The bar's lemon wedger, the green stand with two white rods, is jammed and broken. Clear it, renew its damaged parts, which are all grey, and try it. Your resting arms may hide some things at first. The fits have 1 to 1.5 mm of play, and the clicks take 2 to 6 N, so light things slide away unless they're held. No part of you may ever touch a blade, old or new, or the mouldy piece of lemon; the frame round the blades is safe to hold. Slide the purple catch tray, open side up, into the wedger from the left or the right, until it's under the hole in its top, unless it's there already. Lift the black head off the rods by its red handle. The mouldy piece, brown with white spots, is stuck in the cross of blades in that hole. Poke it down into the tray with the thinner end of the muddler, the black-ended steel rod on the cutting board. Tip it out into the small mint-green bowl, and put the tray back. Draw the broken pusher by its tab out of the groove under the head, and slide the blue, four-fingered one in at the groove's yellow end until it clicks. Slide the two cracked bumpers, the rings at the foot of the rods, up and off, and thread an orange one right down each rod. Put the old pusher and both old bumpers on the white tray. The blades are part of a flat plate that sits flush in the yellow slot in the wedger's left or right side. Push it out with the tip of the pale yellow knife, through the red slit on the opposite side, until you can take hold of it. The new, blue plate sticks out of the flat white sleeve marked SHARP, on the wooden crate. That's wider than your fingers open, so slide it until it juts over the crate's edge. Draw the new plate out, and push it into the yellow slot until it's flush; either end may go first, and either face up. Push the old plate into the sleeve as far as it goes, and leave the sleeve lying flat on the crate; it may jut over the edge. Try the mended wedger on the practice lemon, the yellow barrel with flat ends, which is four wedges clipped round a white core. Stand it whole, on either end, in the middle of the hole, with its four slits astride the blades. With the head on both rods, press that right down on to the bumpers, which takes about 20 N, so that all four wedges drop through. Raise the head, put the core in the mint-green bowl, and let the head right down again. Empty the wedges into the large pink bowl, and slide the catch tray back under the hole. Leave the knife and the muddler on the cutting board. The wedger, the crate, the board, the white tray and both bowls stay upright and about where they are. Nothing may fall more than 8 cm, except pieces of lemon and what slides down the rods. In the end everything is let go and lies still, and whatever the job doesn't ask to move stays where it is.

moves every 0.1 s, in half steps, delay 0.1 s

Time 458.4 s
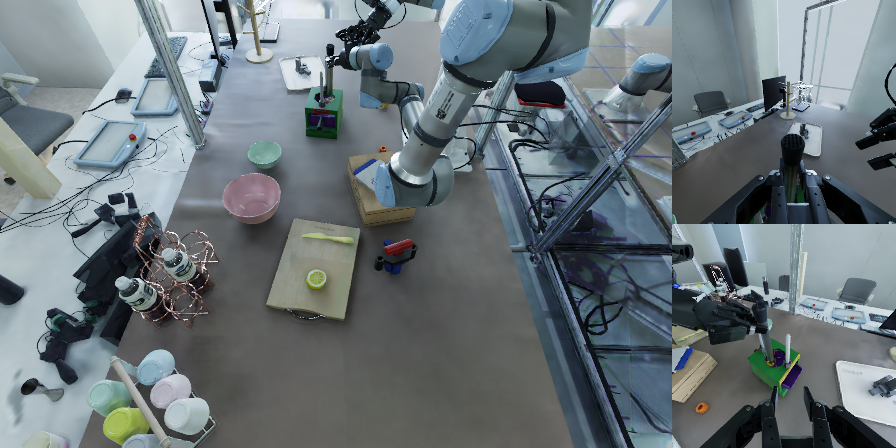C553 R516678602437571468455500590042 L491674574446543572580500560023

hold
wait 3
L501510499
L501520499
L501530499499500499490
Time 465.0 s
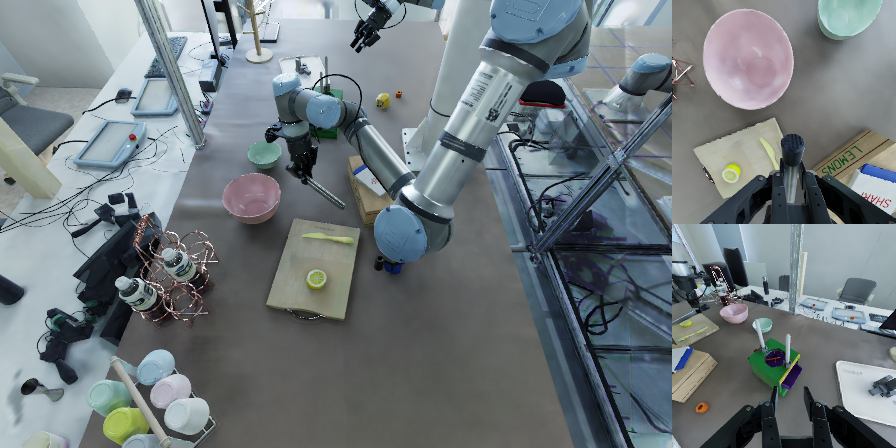C553 R516678602437571468455500590042 L475706441514598485551506586023

L493616296493448465490
L503606301496448467490
L509598306496450470490
L514586329497456475490
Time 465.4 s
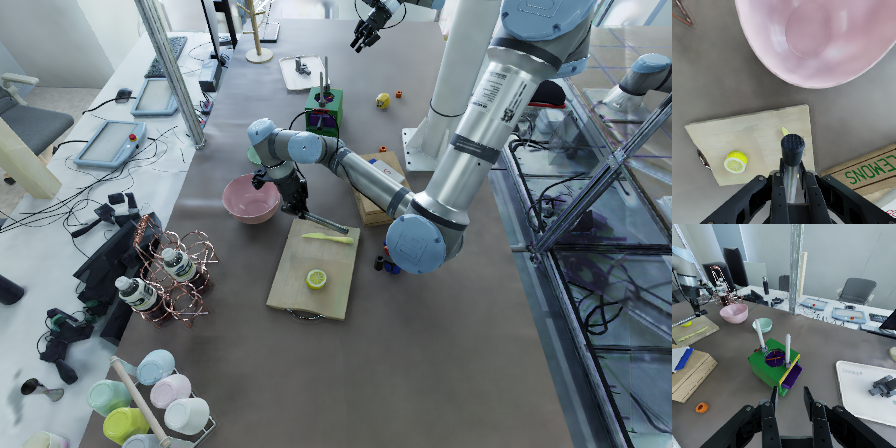C553 R516678602437571468455500590042 L474720417531594487532502595023

L517578352499460479490
L515578390500470486490
L512582421500478489490
L509578452500486494490
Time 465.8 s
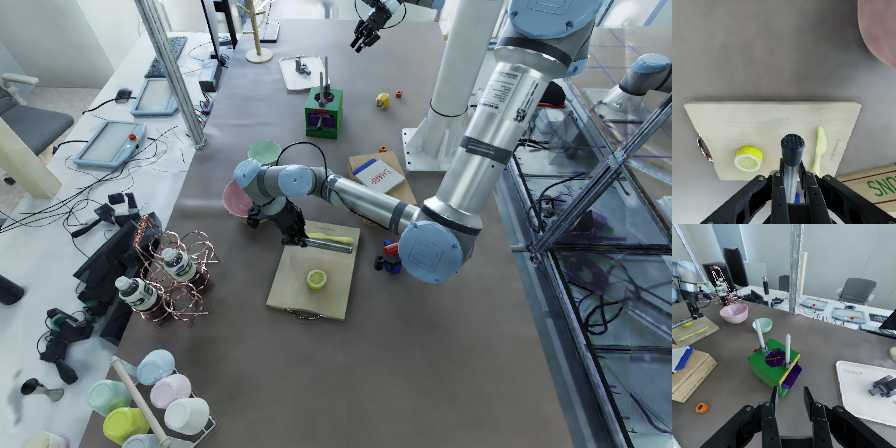C553 R516678602437571468455500590042 L475730399541591493516500599023

L506574472500492497490
L504562484
L506552492
L506536494
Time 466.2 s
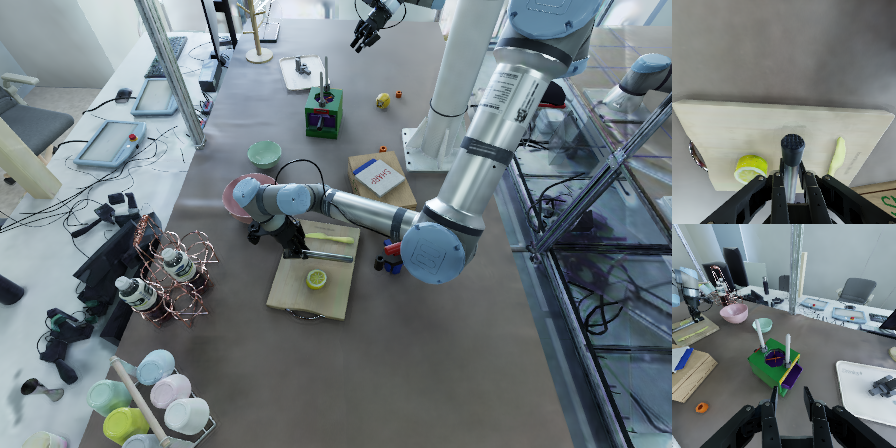C553 R516678602437571468455500590042 L475738395543590495512500599023

L506524497
L504514499
L504508499
L504504499
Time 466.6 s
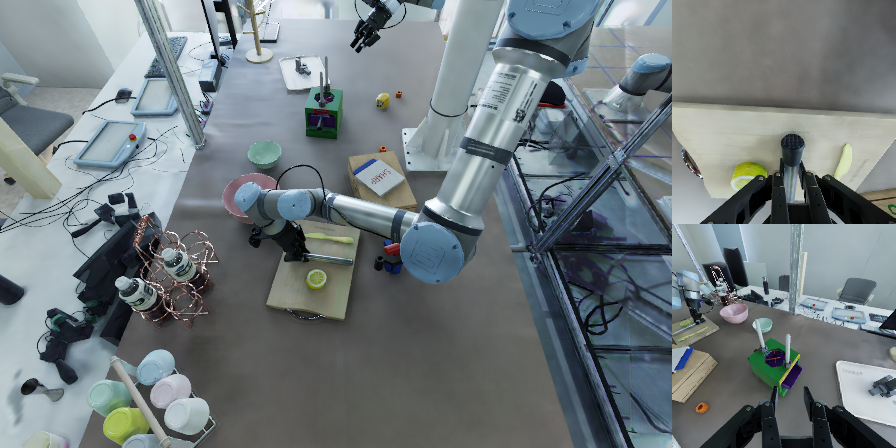C553 R516678602437571468455500590042 L476741395543590495512500599023

hold
hold
L501500499499500499519
L500498500499500499519
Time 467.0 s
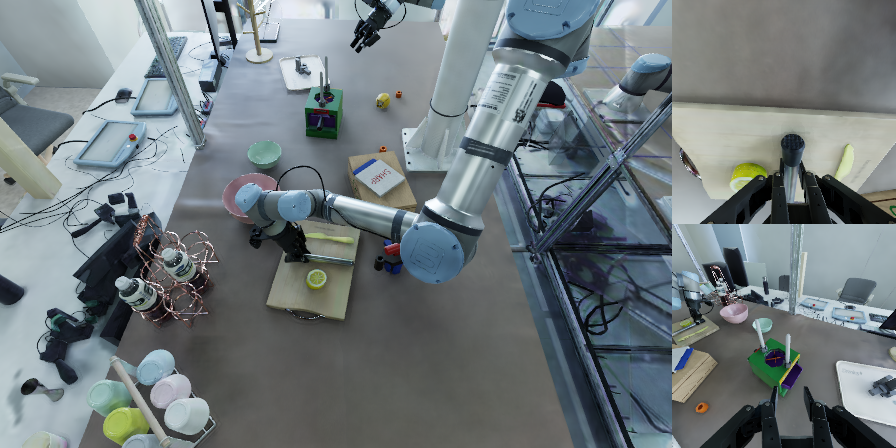C553 R516678602437571468455500590042 L476742394543590495512500599023

L500498500499500499519
L500498500500500500519
L500498500500502500516
L499496501
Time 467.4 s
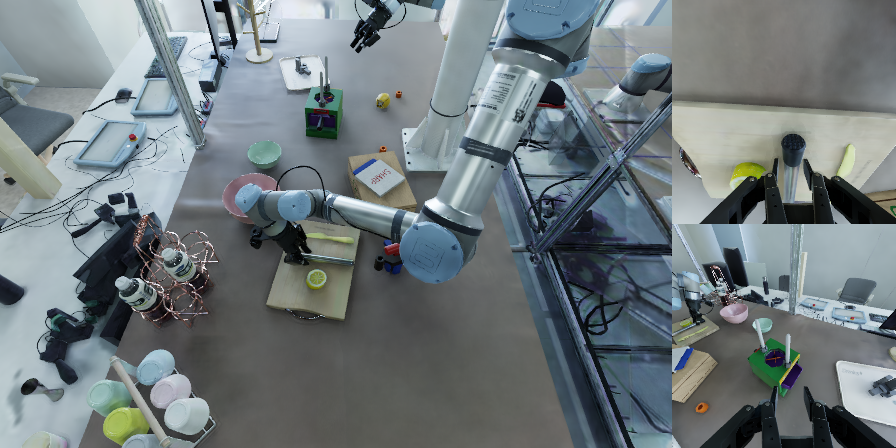C553 R516678602437571468455500590042 L476742394543590495511500599042

L499498501
L499498501
hold
hold
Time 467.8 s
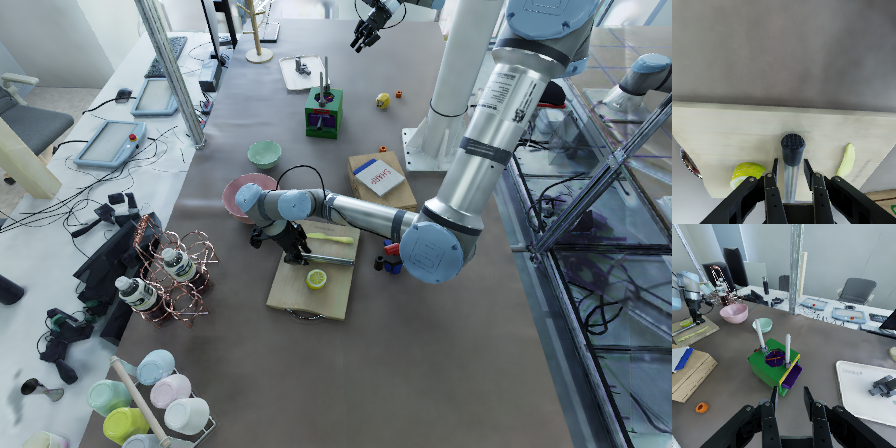C553 R516678602437571468455500590042 L476742394543590494512500599042

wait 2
L494488500
L492478500
L483448503
L474422505
L470416521503506503500
L467418535506510506500
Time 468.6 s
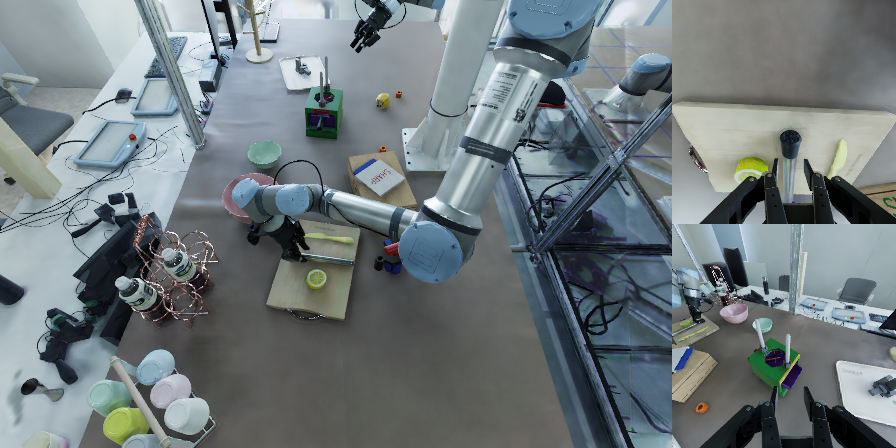C553 R516678602437571468455500590042 L475737395543590494513500599042

L470440566511522509500
L472458595515532513500
L476474633522544517500
L482482664527554521500
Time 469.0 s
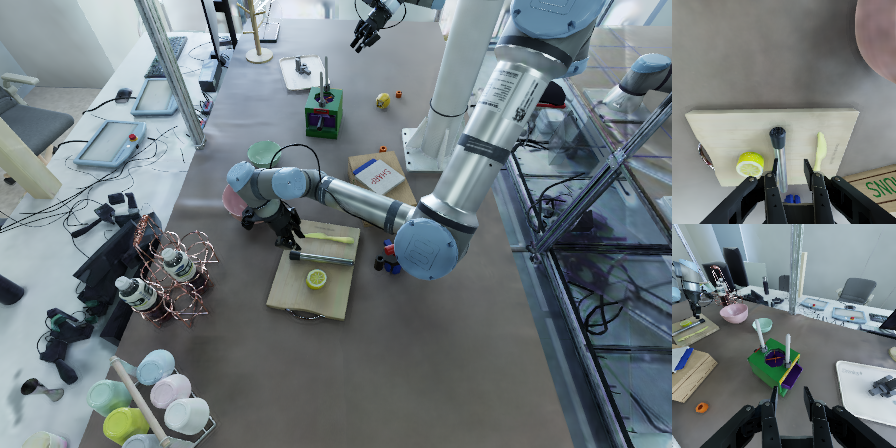C553 R516678602437571468455500590042 L471729402540592495520497598042

L490484689532562524500
L497482705535564527500
L508476714535566527500
L518470718538564527500
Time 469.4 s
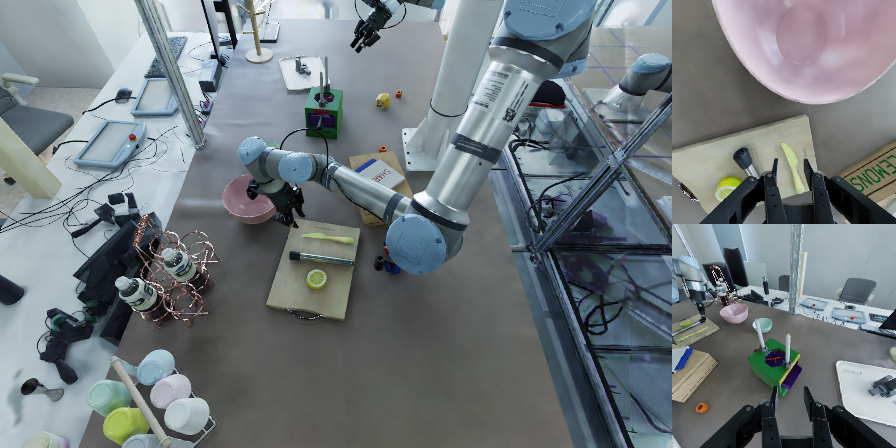C553 R516678602437571468455500590042 L469727423530595498544488589042

L525468719538564527500
L531464719541562527500
L529468721541562527500
L526472721542560526500
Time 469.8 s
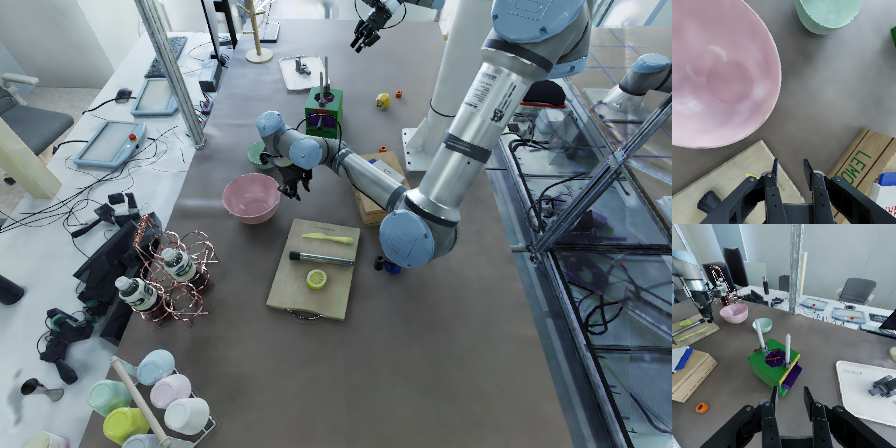C553 R516678602437571468455500590042 L471723449519598507567482572042

L516482722544560527500
L509490724544560527500
L501500723544560527500
L498506723544558527500
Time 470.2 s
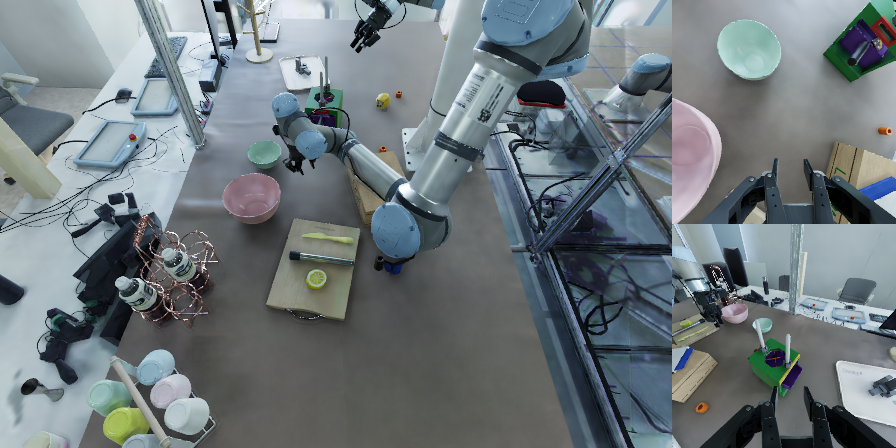C553 R516678602437571468455500590042 L473720476511597521585480549042

L501506723546558527500
L507506724546556527500
L518500721549556527500
L526494718549554527500
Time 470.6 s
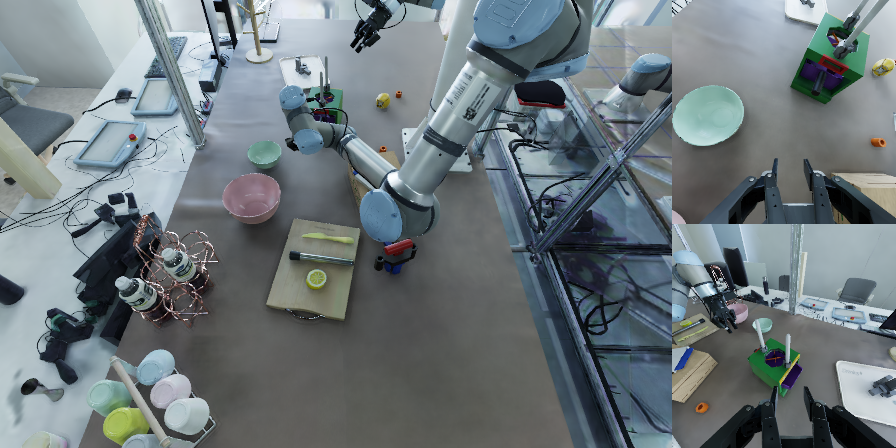C553 R516678602437571468455500590042 L473721503507593536596483523042

L535490701546550524500
L539486686545546523500
L540484655539538520500
L538484630534532517500
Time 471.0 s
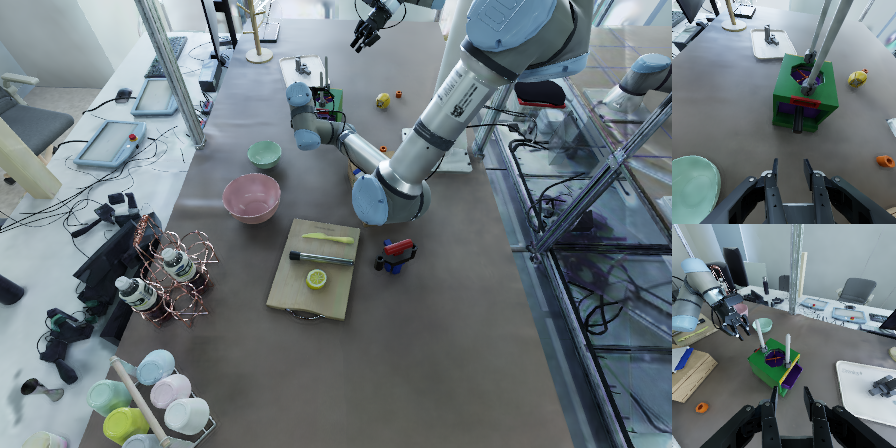C553 R516678602437571468455500590042 L476720527507585553600492500042

L530486596524524513500
L525490571518518510500
L517494545511512506500
L510498527506506503500
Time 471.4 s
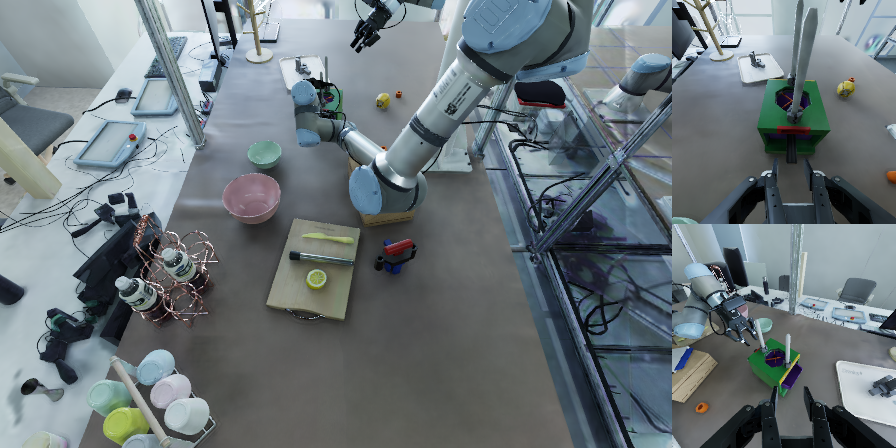C553 R516678602437571468455500590042 L480718540509579561599499488042

L506500514
L504502507
L503502503
hold
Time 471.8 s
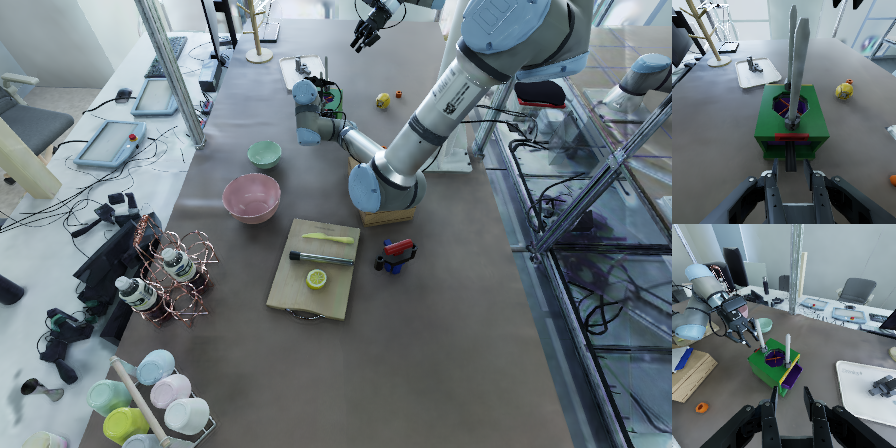C553 R516678602437571468455500590042 L480717543509577563599500486042

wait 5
L500508506
L501514513
L504532527
L505546540
L508558551
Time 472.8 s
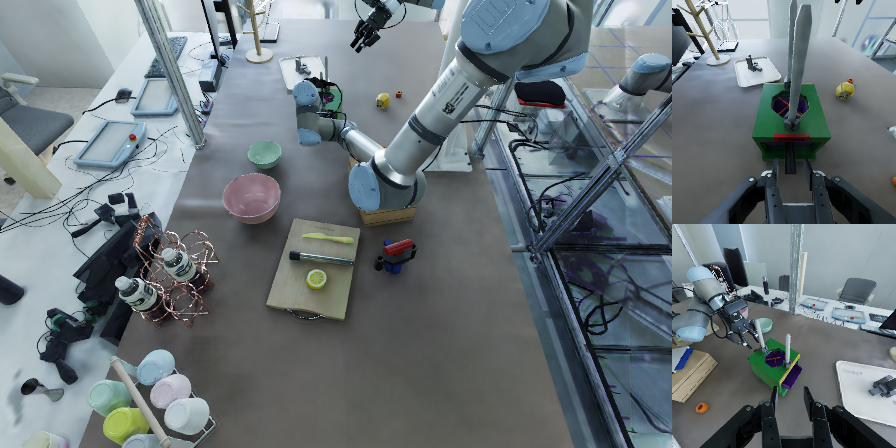C553 R516678602437571468455500590042 L481720544509578562599500486042

L509566558
L511568559
L509568558
L509558550
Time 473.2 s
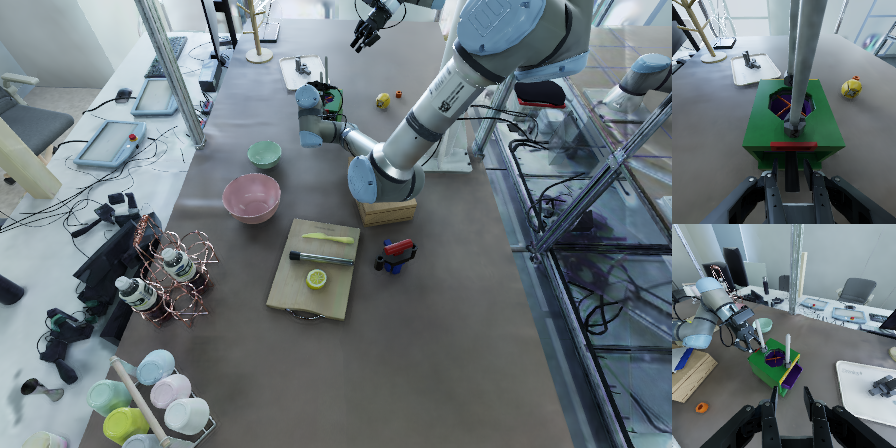C553 R516678602437571468455500590042 L482727551509578562599500486042

L507548541
L505536531
L505528526
L503518517
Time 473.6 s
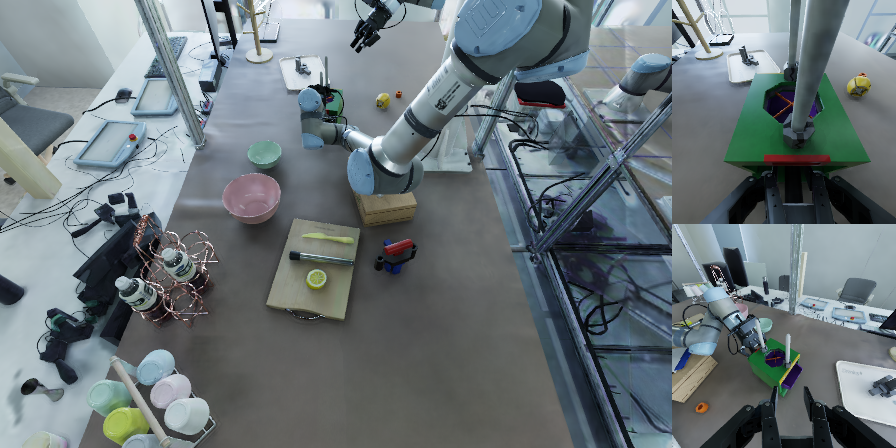C553 R516678602437571468455500590042 L483734556509578562599500486042

L503512511
L501506507501502501460
L501502504501502501460
L500500503501502501460
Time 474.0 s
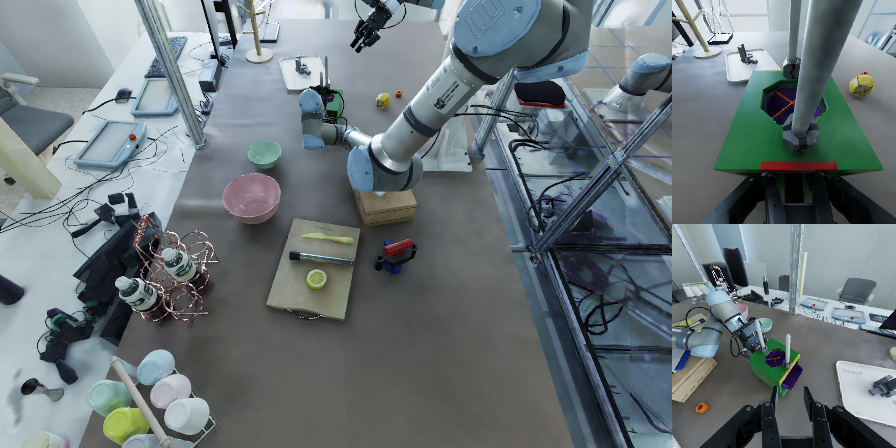C553 R516678602437571468455500590042 L483735557509578562599500486042

hold
L500498500500500500470
L500498500500500500477
L500498500500500500477
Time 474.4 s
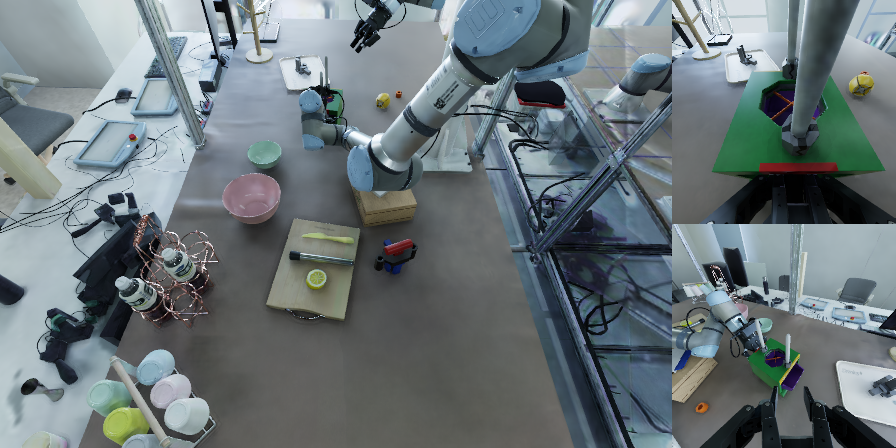C553 R516678602437571468455500590042 L483736558509577563599500485023

L500498500500500500477
L499496487
L497494475
L493492453
L488492433
L481490404
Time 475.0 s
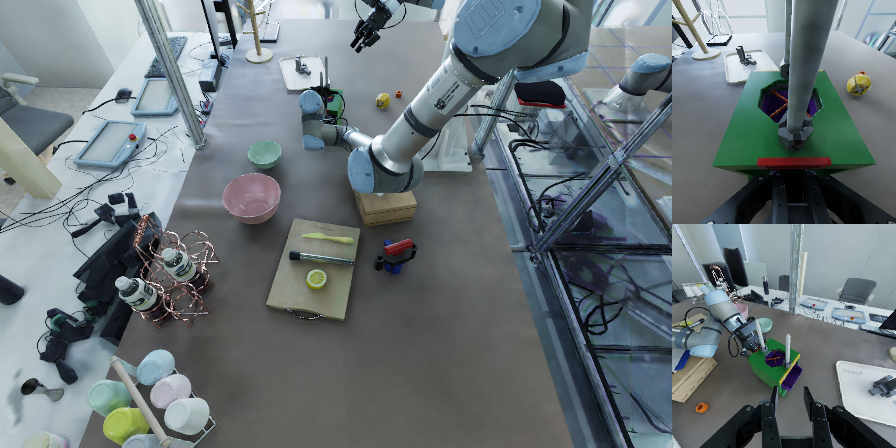C553 R516678602437571468455500590042 L483735556509577563599500485023

L480492380
L476492358
L474492346
L473492339
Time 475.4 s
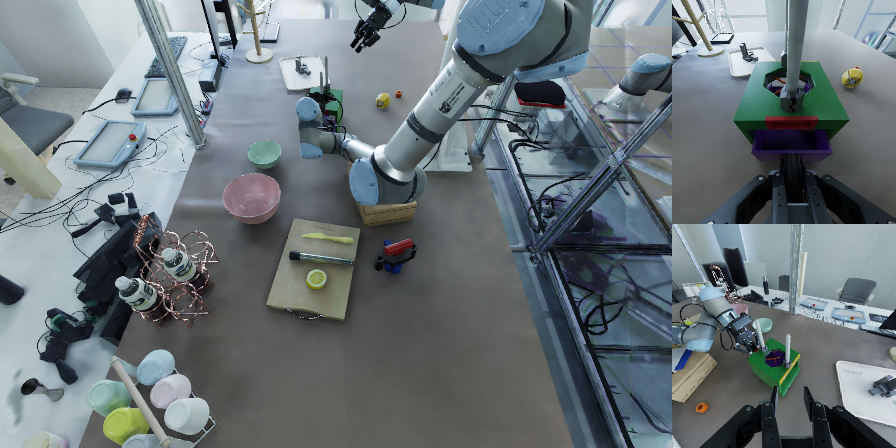C553 R516678602437571468455500590042 L481734543509577563599500485023

L473492336
L473492333500498500490
L473492333
L474480346500492500490
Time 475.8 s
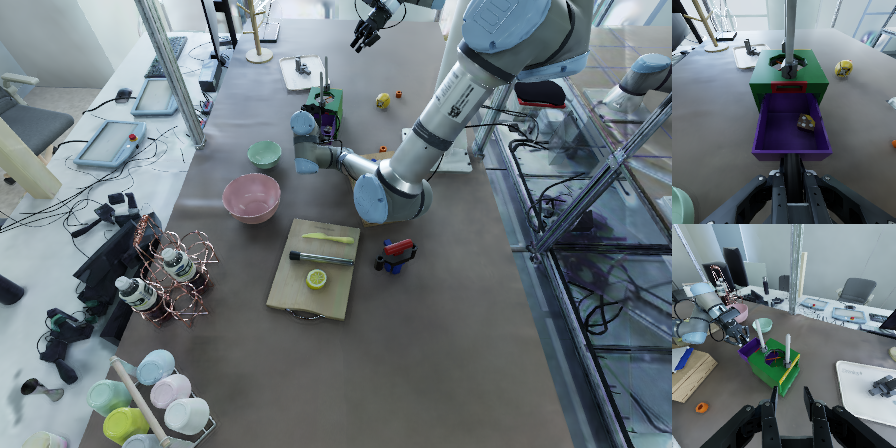C553 R516678602437571468455500590042 L479733524509577563599500485023

L476466358500488500490
L477434385500474500490
L480404408500464500490
L481386432500448500490
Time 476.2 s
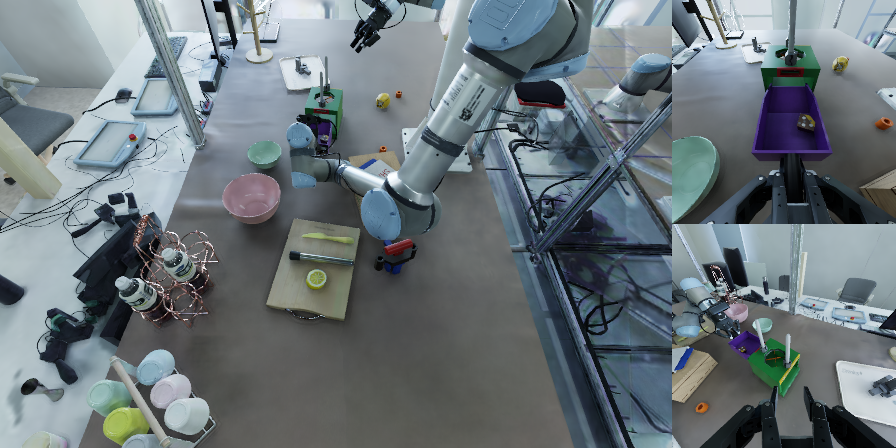C553 R516678602437571468455500590042 L476729507506577563599500490023

L481374449500434500490
L485394476500422500490
L486416497500412500490
L491452525500404500490
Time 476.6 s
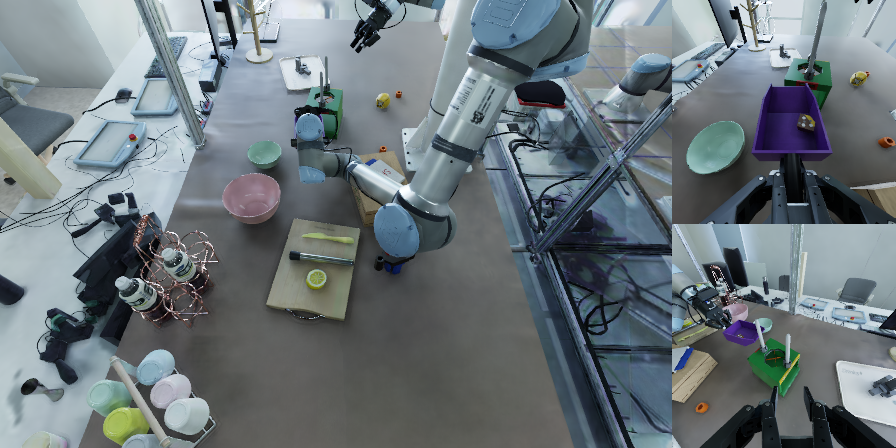C553 R516678602437571468455500590042 L474716501490577562599500515023

L495482547500398500490
L497504559501394501490
L498516566501394501490
L499522571501392501490
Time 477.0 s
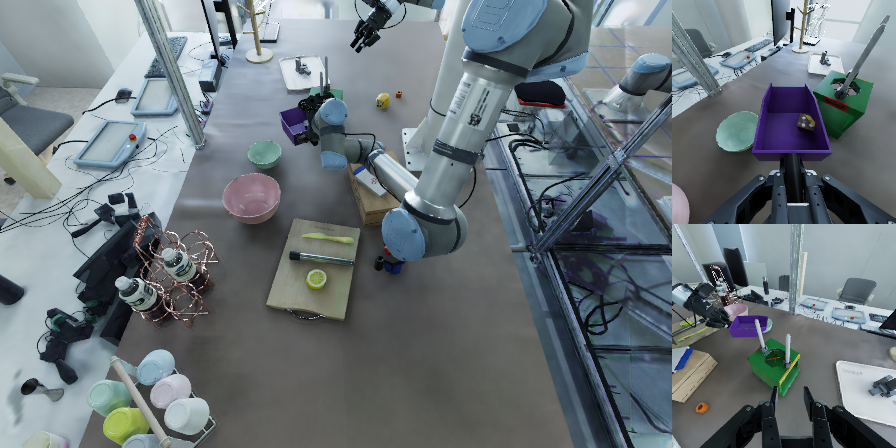C553 R516678602437571468455500590042 L473713506466578553584500554023

L501524575501392501490
L501526575501392501490
L502526576501392501490
L504526575501392501490
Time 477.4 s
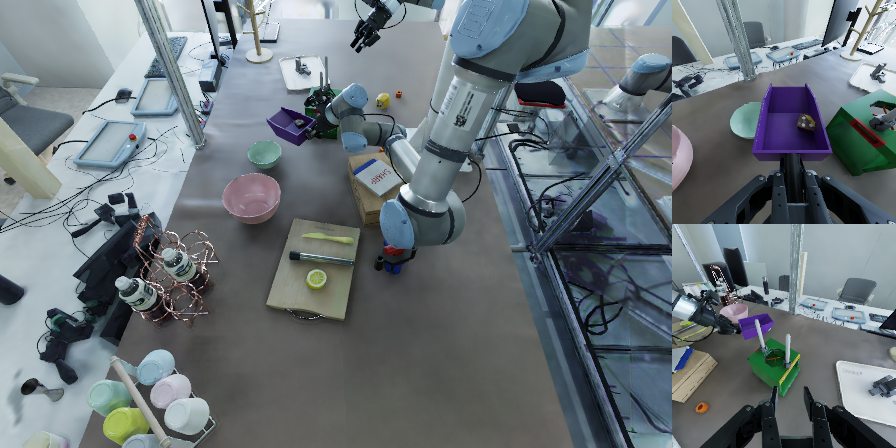C553 R516678602437571468455500590042 L473716515446578533552500585023

L504528575500392503490
L504528575500392503490
L505526576500392503490
L504524572500398500490
